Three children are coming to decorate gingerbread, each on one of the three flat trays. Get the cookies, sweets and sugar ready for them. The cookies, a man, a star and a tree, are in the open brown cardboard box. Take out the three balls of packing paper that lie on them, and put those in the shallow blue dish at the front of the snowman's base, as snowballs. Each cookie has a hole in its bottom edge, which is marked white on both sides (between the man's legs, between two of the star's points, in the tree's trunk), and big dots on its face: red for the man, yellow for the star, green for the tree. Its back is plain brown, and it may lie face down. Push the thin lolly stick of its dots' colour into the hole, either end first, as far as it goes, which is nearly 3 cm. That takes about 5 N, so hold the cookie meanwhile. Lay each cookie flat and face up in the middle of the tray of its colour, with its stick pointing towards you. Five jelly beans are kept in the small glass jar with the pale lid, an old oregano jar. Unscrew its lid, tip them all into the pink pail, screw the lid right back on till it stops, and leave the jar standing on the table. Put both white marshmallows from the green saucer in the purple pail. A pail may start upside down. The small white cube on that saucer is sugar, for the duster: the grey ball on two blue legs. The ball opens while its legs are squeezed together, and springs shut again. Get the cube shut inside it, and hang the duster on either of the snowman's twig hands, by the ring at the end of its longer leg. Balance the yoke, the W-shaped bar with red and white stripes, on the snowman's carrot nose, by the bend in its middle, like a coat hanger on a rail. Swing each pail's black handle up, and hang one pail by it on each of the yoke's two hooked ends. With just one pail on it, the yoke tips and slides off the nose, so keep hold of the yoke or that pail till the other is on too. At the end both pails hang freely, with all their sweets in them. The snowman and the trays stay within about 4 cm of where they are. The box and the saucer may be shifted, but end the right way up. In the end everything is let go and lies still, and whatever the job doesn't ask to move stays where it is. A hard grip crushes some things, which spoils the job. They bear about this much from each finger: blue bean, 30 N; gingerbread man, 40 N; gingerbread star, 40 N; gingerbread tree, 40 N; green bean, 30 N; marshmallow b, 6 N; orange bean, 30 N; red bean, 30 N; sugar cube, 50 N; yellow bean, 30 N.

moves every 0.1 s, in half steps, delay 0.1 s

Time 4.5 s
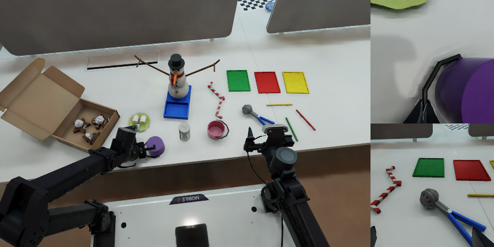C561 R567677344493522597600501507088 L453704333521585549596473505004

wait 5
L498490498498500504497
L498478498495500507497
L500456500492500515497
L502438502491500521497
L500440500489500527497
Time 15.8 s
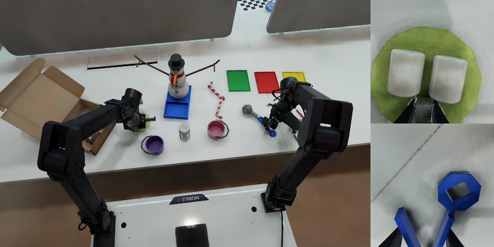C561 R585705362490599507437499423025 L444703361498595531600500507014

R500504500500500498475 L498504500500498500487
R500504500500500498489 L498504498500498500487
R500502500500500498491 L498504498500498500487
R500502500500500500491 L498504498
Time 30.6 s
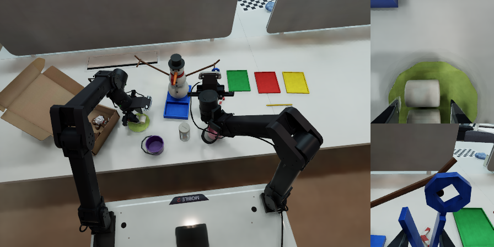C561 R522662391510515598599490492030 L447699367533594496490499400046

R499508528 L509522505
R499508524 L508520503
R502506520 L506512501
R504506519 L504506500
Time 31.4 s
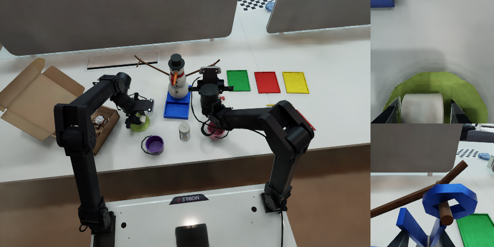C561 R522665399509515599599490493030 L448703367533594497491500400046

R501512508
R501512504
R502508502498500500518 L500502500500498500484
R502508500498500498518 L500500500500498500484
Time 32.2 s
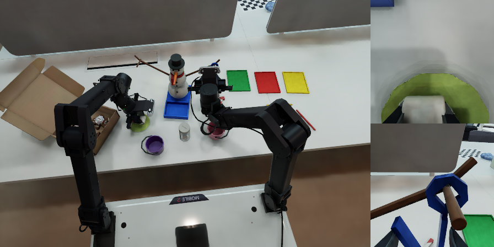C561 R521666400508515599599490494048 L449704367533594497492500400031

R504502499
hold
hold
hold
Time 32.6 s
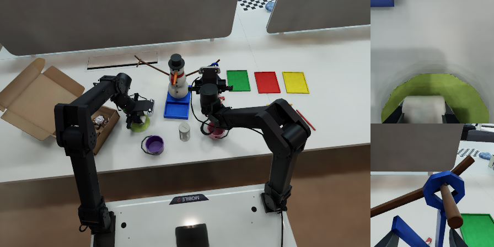C561 R522666400509515599599490493048 L449704367533594497492500400031

hold
hold
hold
hold
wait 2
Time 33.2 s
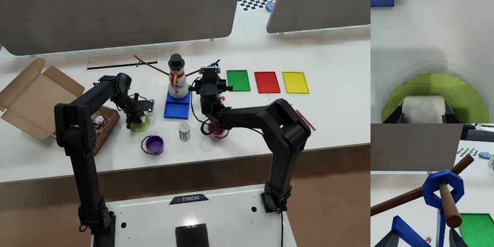C561 R522666400509515598599489493048 L449704367533594497492500400031

hold
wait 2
R499498490 L500488500
R498498480 L500476500
R495494459 L505458493
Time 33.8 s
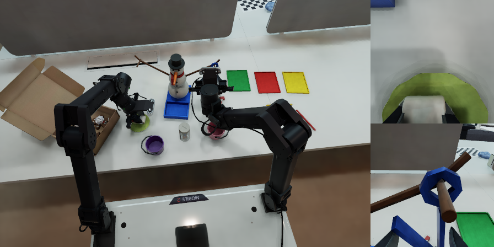C561 R523667398509516598599489493048 L449702367533594497492499400031

R491490442 L510444483502500502500
R492488437 L518442470501500506500
R492492438 L523450459501498510500
R494496455 L527462447500498514500
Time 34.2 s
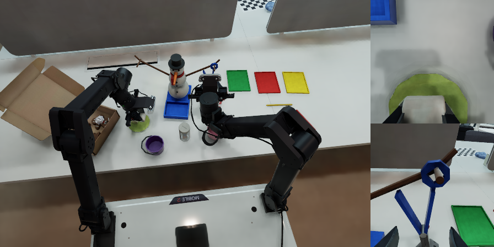C561 R522664388509515598599489492048 L451693364531595498490501400031

R494500471 L529466443500498516500
R496502485 L529474443500496516500
R495504493 L529482443500496514500
R496504498 L529496443500496516500
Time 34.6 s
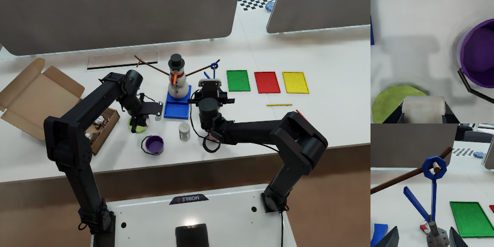C561 R521663383510514598599489492048 L458687353521598498490500401031

R496504500 L531506443502496516500
R496504500 L531514445502496514500
R494502499 L528516453504496513500
R496502500 L515512474505496509500
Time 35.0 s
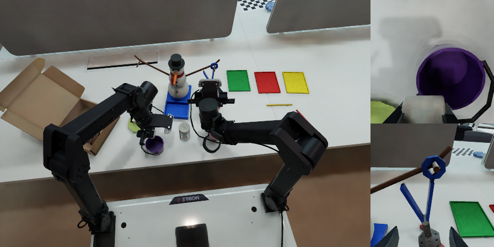C561 R521663383510514598599489492048 L464689341511599497490499401031

R496502500 L512516483503496506500
L510520485503496506500
L512520485503498504500
L507518495
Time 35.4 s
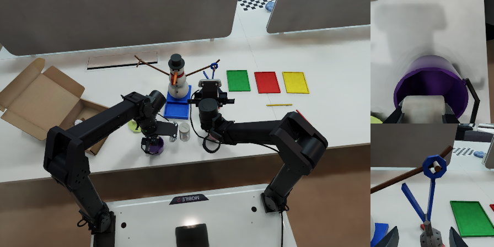C561 R521664383510514598599489492048 L467692336506600498490499400031

L502518502
L502516502
L502516502
L502514502502498502500
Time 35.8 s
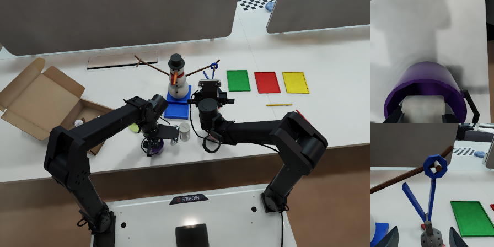C561 R521664383509515598599489492048 L467696335505600499491500400031

L500516502
L500518502
L500514502
L500508502500500500509
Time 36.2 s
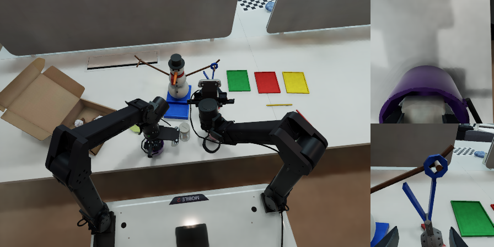C561 R521664383509515598599489492048 L467698335505600499491500400031

L500504502500500500509
L500504502500500500505
hold
hold
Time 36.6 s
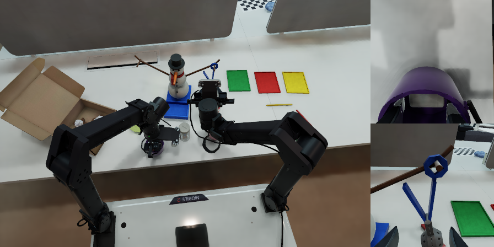C561 R521664383509515598599489492048 L467698335504600499491500400039

hold
hold
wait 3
L500488500
L500476500
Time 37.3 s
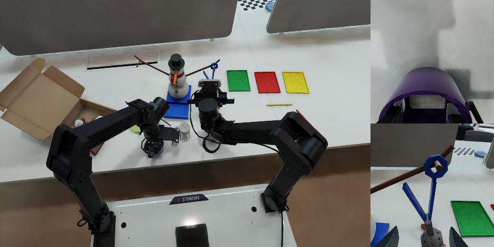C561 R521664383509515598599489492048 L467699335504600499491500400039

L493462507500500498500
L486452512500500496500
L475460525499502492500
L464474534497502490500
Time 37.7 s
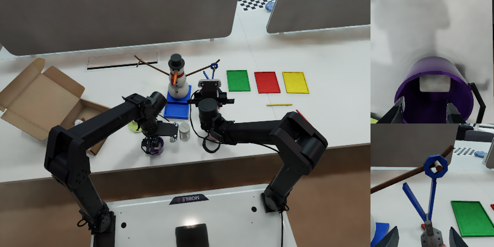C561 R521664383509515598599489492048 L465692339507600500492501400039

L457488541498504488500
L456498545498506486500
L458500547498506486508
L458498547498506484508
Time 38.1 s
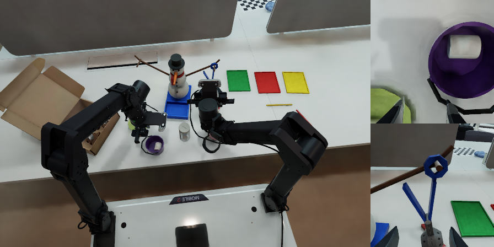C561 R521664383509515598599489492048 L456691347513599499492500400040

L458498547498506484500
L458498547498508484500
L460498545498508486500
L467498538498506486500
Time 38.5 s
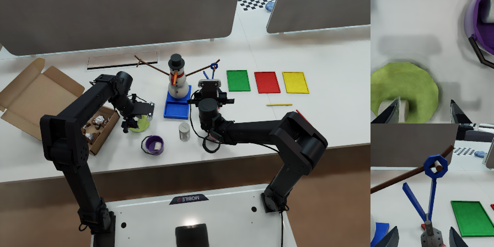C561 R521664383509515598599489492048 L446692359523597498490500400046

L479496526498504488500
L484496518497504490500
L486496516497504492500
L488496515499504492500
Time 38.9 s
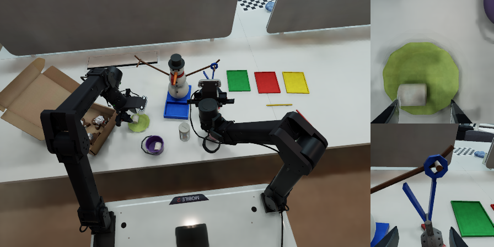C561 R521664383509515598599489492048 L441692365528596497489500401046

L491496511499504492500
L495494509499502494500
L497496506499502494500
L497494506499502494500
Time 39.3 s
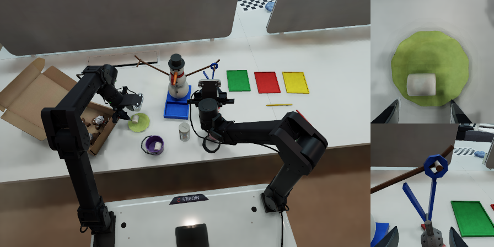C561 R521664383509515598599489492048 L438692367530595497488500401046

L497494508499502494500
L495496507499502494500
L498496502
L502494498
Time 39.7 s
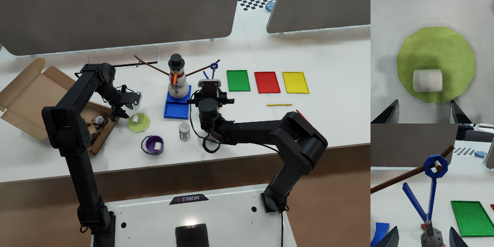C561 R521664383509515598599489492048 L437692369532595496488500401046

L504494499
L508494497
L506496497
L506496497
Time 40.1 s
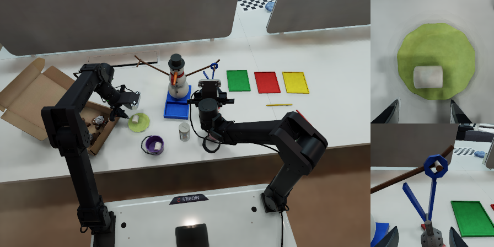C561 R521664383509515598599489492048 L436692369532595496488500401046

L506496499
L504496499
hold
hold
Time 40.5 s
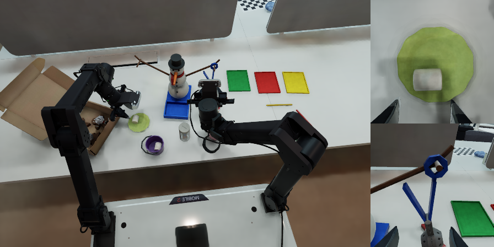C561 R521664383509515598599489492048 L437692369533594496488500401046

hold
L504508500
L506518499500498500500
L510530499
L510534501500496500500
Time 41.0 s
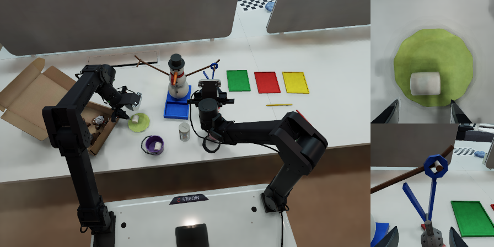C561 R521664383509515598599489492048 L438695368534594495487499401046

L510530503
L506522503
L506520503
L506518503
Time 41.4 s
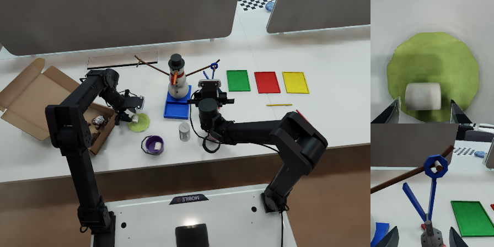C561 R521664383509515598599489492048 L439699368534594496488500401046

L506518503500496500500
L504518502
L504518500
L504514500
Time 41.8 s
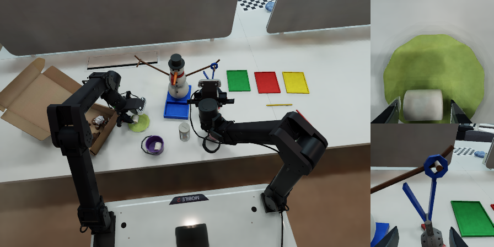C561 R521664383509515598599489492048 L440702368534594496489500401046

L504512502
L502508502
L500506502
L500504502500498500484
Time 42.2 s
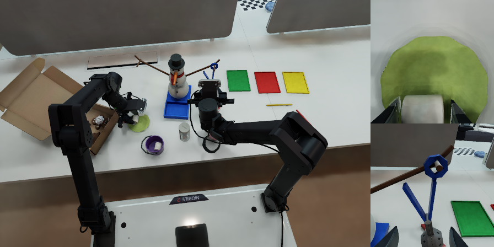C561 R521664383509515598599489492048 L441703368534594496489500401046

L500504500500498500484
L500504502500498500491
L500504502
hold
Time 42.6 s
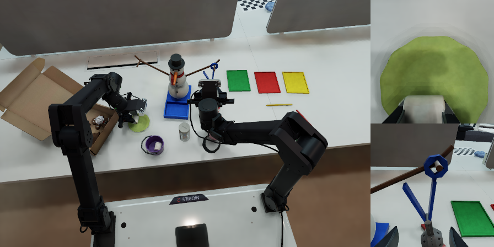C561 R521664383509515598599489492048 L441703368534594496490500401031

hold
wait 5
L500488498
L500478498
L505458491500500502500
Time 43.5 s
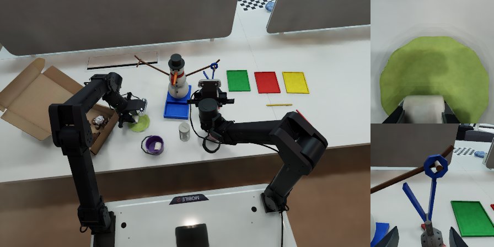C561 R521664383509515598599489492048 L441703368534594496490499400031

L510440485501500504500
L518438472503500508500
L523448461502500512500
L526460449500498514500
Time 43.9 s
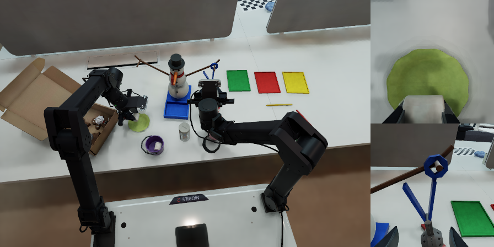C561 R521664383509515598599489492048 L444694365532595497490501401031

L529464445500498516500
L529470445500498518500
L531476445502498518500
L529490443502496518500
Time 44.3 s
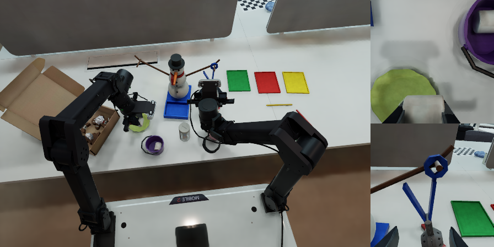C561 R521664383509515598599489492048 L451688354523597497489500401031

L529498445504496519500
L530506449504496517500
L530510455504496517500
L517506474504496513500
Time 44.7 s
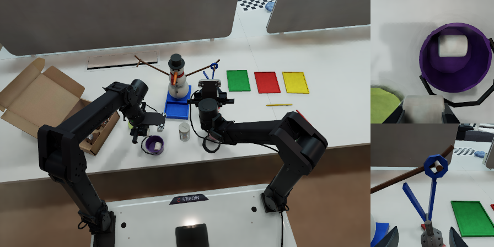C561 R521664383509515598599489492048 L458689343513599497490498401031

L510510481505496511500
L508514483505496509500
L510514481505498509500
L507514491505498507500
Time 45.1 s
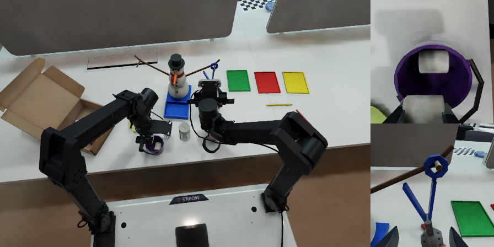C561 R521664383509515598599489492048 L462692337508600497491498400031

L502514498505498505500
L498512502
L498512502
L498510502
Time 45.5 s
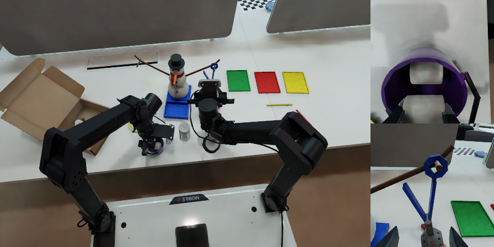C561 R521664383509515598599489492048 L463695335506600498492499400031

L498510504
L497512506
L495508505
L496504503501500504509
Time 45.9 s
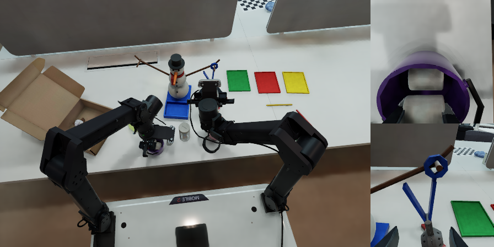C561 R521664383509515598599489492048 L463697335506600499492499400031

L496500503501500504509
L496500503501500504505
L496498503
L496498503
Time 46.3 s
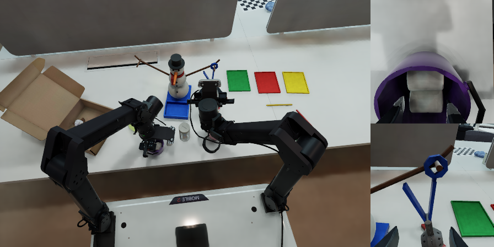C561 R521664383509515598599489492048 L463698336506600499492499400039

L498498502
L498498502
hold
hold
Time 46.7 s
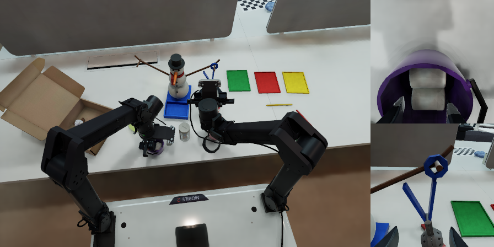C561 R521664383509515598599489492048 L463697336505600500492500400039

hold
R510504497500506502500 L498488500
R521508497498510504500 L498476500
R545520492495524507500 L492462503502494498500
R566528488495534509500 L483452506502490498500
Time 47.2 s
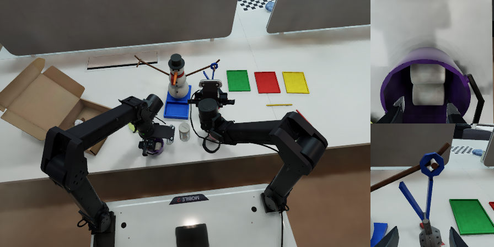C561 R523665383513516598599491489048 L463695336504600499492500400039

R576528487495540509496 L466462514502478496500
R578528486495542509500 L453480518503468494500
R578528486495542509495 L445490521503460494500
R578526486495542511500 L447496524505458493500
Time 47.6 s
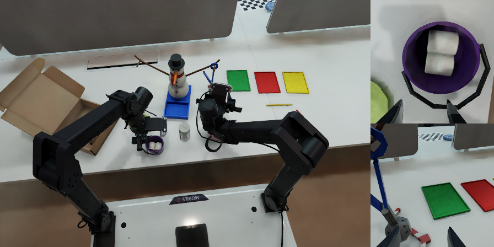C561 R537671380537522590593496463043 L454689340505600502511502401039

R577526483495542511500 L448498526505458491506
R577526481495542509500 L446498528505458491506
R579528484497542508500 L446496528507456491505
R579530484495542507500 L446496528507456491500
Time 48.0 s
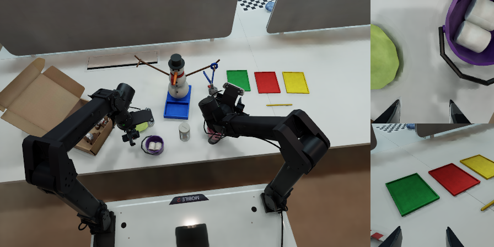C561 R550676378556528578581501441042 L442689344507599507539503408045

R578528488495542507494 L446496530507458491500
R575526493495542505494 L446498530507458493500
R576526501495542505495 L446498530507458493505
R574526507495542505500 L446496532507456491505
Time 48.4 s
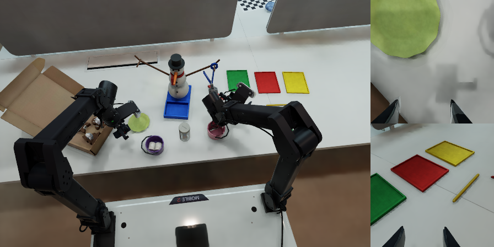C561 R564682379572535559563503422036 L431689349508599512563505422048

R571528511493540507500 L445496534507456491500
R571530511491538507500 L445496534507456491500
R569528511491538507492 L446498532507458493508
R567526510491538507492 L446498532507458493508
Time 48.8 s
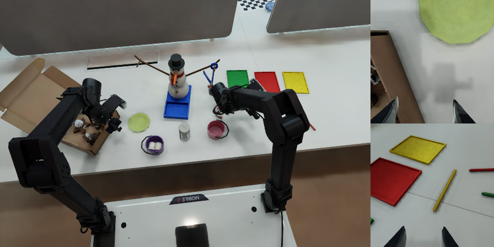C561 R575686382582541540543503410033 L420689353507598517581504441052

R565524508491536507495 L446496532507460493500
R558522505491532505500 L452496530507464493500
R544516501494524503500 L465496524507472495500
R534512498494520501500 L473498521507476495500
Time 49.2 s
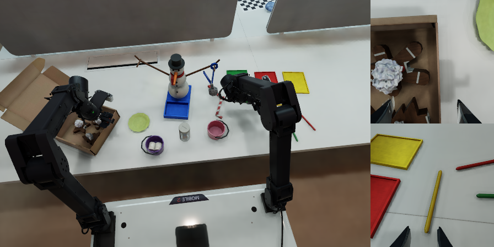C561 R586691386586547520521503402026 L410689358505598520593503463058

R532508498494518501500 L477496519507480495500
R531508498492516501500 L478496517506482497500
R525506497492512499500 L480496516504486497500
R521504495494510499500 L484498514504488497500
